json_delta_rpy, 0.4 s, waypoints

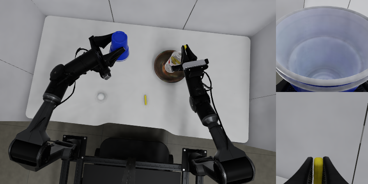R 462 -159 304, 95 31 -4, 31 -95 1, 8. L 400 93 433, 55 -81 23, 84 51 -21, 55. Camera 155 -1 1017, 16 2 -99, 11 -99 0

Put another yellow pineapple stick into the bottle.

{"right": {"position": {"x": -1.3, "y": -2.0, "z": -38.0}, "rotation": {"roll": 0.6, "pitch": -0.9, "yaw": -0.3}, "grip": 0.03}, "left": {"position": {"x": 0.4, "y": 0.2, "z": -0.6}, "rotation": {"roll": -0.2, "pitch": -0.7, "yaw": 0.0}, "grip": 0.54}}
